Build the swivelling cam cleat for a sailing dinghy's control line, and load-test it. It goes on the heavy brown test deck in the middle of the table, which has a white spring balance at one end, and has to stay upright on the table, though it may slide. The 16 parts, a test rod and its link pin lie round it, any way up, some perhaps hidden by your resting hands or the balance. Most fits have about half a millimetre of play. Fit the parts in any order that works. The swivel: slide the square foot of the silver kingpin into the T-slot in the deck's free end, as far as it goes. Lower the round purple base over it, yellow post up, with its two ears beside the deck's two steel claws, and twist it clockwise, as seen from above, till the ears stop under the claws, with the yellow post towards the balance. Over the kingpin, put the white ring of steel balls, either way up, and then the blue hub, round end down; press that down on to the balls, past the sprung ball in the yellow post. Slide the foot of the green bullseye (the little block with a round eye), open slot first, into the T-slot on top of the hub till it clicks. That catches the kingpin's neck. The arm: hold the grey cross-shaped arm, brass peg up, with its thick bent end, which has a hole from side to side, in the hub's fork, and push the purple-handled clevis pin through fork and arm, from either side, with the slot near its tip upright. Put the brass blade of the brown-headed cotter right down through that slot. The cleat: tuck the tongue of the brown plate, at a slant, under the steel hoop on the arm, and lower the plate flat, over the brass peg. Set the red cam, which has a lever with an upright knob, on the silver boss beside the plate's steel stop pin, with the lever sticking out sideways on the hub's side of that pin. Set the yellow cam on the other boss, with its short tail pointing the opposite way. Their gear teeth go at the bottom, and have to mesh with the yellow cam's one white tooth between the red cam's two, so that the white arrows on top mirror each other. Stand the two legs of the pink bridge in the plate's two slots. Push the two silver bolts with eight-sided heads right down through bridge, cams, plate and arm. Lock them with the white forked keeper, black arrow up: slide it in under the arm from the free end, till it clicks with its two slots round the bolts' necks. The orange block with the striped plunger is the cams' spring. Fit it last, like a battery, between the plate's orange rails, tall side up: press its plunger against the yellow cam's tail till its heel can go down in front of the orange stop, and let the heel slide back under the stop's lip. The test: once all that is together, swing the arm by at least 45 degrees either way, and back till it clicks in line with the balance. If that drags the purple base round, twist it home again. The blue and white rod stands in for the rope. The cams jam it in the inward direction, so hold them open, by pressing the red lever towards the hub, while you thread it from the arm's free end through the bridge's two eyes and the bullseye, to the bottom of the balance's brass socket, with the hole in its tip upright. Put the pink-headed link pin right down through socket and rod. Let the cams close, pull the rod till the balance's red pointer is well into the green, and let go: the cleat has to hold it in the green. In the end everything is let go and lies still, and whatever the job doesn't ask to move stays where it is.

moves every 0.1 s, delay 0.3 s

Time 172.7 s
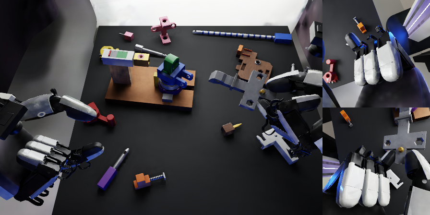C555 R538588315467567567547450573016 L471583297575535556513575436034

L504499492485489493500
L504500493485489494500
L502502493485489494500
L502503493485489494500
L500506493485488496500
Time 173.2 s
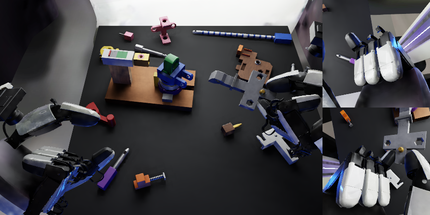C555 R538588315467567567547450573016 L474580294569539561535555424034

L499507493485488496500
L498510492485488497500
L496512492484488498500
L496514491484488498500
L495515491484488499500
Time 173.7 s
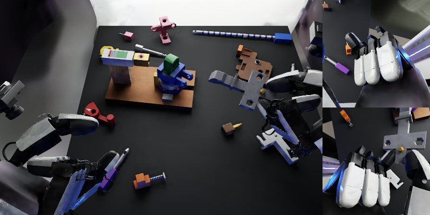C555 R538588315467567567547450573016 L474581292560548564556532424034

L493518488484488500500
L492520487485487500500
L491523485485487501500
L491523485485489502500
L494517488490493502500
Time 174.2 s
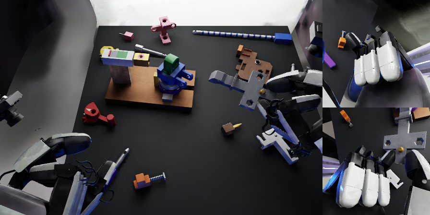C555 R538588315467567567547450573016 L471588290547563563573513433034

L496514493493495501500
L497514496494496501500
L497515497495497501500
L498513497496497501500
L498511498497497501500
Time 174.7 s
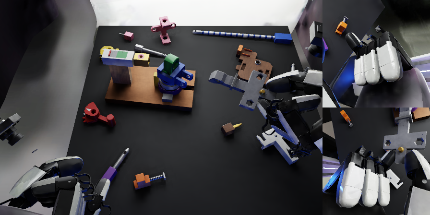C555 R538588315467567567547450573016 L468596285536574556582503443034

L498510498497498501500
L497510498497498501500
L497510498497498501500
L498509498497498501500
L499505499
